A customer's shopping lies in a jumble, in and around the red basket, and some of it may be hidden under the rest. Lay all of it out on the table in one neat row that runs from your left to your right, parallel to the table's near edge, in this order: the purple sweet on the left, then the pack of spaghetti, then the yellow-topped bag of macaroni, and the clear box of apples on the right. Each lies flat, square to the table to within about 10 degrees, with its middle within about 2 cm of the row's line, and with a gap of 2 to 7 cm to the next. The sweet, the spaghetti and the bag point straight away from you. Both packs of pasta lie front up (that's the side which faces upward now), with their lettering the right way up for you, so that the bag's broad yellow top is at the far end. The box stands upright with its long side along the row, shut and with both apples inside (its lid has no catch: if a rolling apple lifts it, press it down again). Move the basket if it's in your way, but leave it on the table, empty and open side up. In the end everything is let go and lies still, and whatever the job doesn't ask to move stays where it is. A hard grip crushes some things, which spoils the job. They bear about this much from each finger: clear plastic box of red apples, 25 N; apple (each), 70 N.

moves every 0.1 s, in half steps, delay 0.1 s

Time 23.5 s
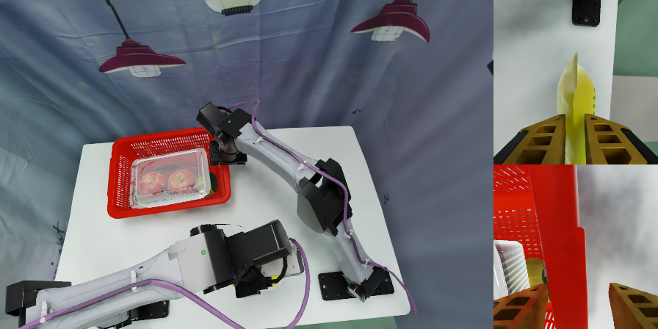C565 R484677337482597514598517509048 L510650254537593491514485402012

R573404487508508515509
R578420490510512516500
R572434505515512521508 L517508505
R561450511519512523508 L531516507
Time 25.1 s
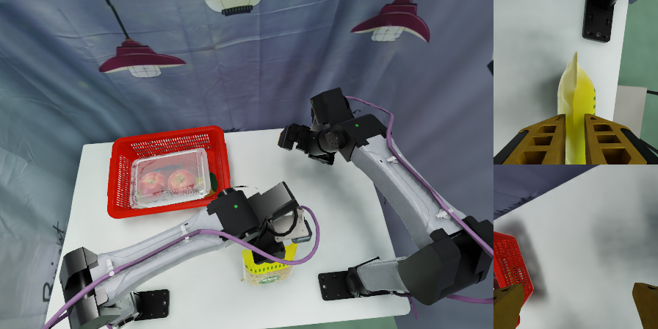C565 R538655336471588538591538481089 L518660267539588473520464409012

R519464509518498515500 L498552552449512488490
R501468508516494513500 L494560552445512488490
R487474508515492510500 L493568547448514486490
R485476508513494508500 L489576545449514486490
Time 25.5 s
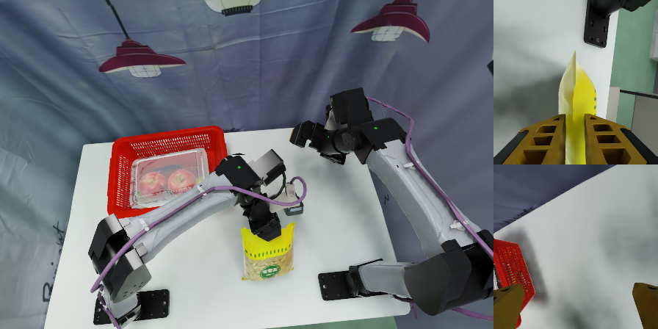C565 R544653337469586542589542479089 L518664276543578455519443420011

R487476508513494508500 L490562525465514489490
R487476508513494508500 L489566519473512492506
R489478506511496508500 L487568518481512493500
R493484505507498505500 L489570521485512494500
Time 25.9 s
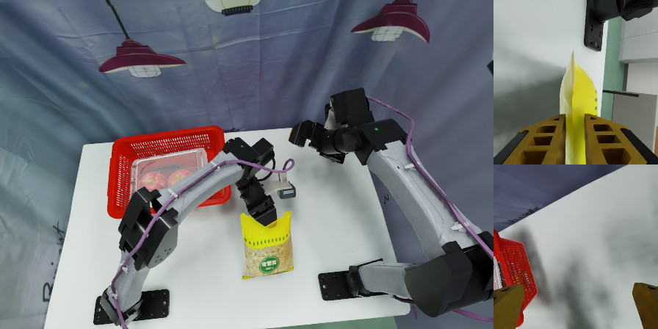C565 R543652337467584543588544482089 L518671284547563439515426435011

R495492503 L484574514488510498516
L481572507493510503516
L482562499495508503510
L487544494493506503500
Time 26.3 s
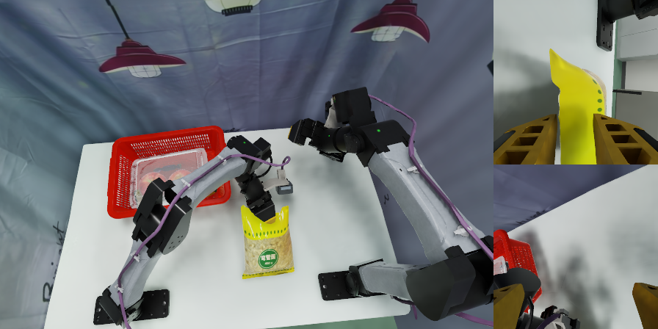C565 R542650338465582546587546485089 L518680290547561436511424436027

L487538492496506501508
L487538490495504503508
L487542492495504503500
L485544490495504503500
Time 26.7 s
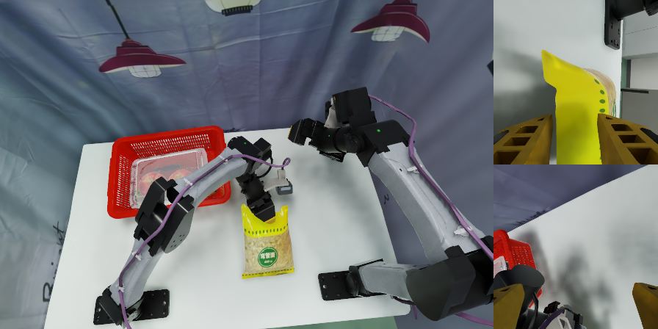C565 R542650338465582546587547485089 L518682291546563438510426433035

L484546487493502505500
L482548485493502505500
L482542483491502507500
L483534481489502506500
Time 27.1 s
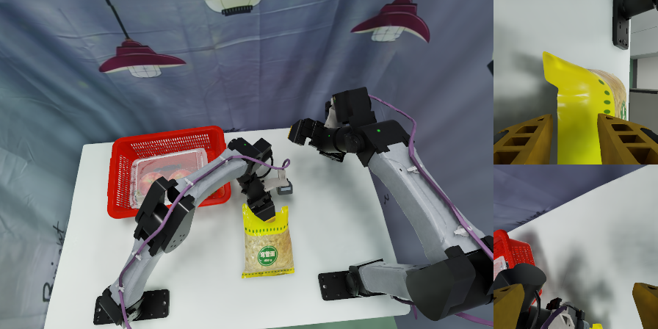C565 R542650338465582546587547485089 L518685292547565440509429430035

L483528479487502506500
L481526477485502506500
L481526477485502506500
L481526477485502506500
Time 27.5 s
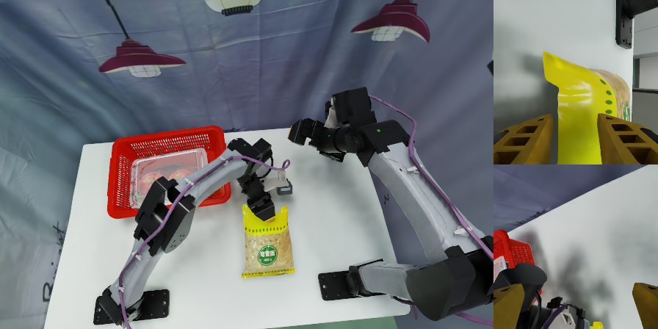C565 R542650338465582546587547485089 L518686293546566441509430429035

L485524479487502506500
L489516482487502504500
L494506487492500501500
L496496489494500501500
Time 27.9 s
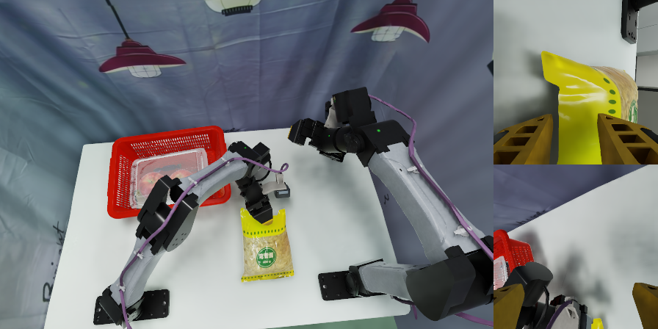C565 R542650338465582546587547485089 L516690291544565438510428432035

L497492491
L499490496
L499490496
L500490498
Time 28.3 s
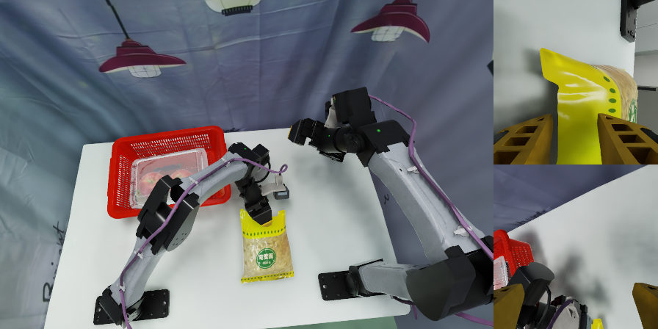C565 R542650338465582546587547485089 L516690290544564437511426433035

L500492498
L502492500
L502492500
L502492500
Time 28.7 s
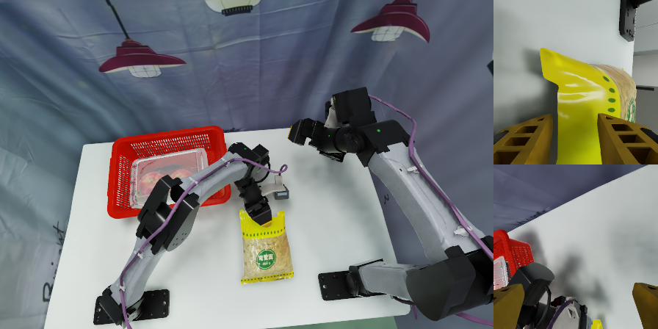C565 R542650338465582546587547485089 L516690290544563436511426434035

L502494500
L502494502
L502494502
L502494502
L502494502
L502494502
L502494502
L492478515500500498505
L481462530500500498505
L473440542502496498508
L466434548502492500505
L469430532501482508508
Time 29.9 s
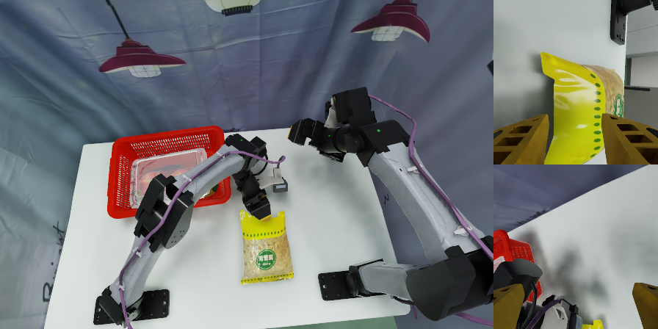C565 R542650338465582546587547485089 L515684293545563437511426434042

L477420521502476510506
L486414514504472513500
L479412515504466515507
L471424520501460518507
